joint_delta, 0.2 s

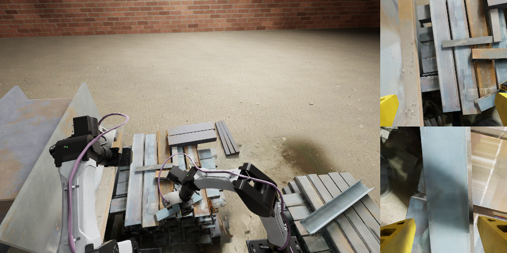R joints 56 119 80 -40 -16 -53, 197 95 22, -13 31 -94, 94 35 -1, 62. L joints 12 76 97 -82 6 12, 275 324 318, 49 0 -87, -2 -100 -1, 94. Camera -110 63 858, 70 -4 -71, -7 -100 -1

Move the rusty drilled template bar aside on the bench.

R500507493513500500504
